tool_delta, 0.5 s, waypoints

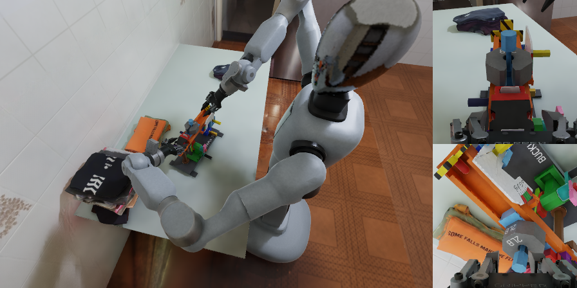R -65 739 701, -59 81 -1, 30 20 -93, 34. L -174 828 588, 43 49 76, 87 0 -50, 67. Camera 1041, 0 82 57, 100 0 0

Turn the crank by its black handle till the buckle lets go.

R541564526478504535501 L526523441518501485501
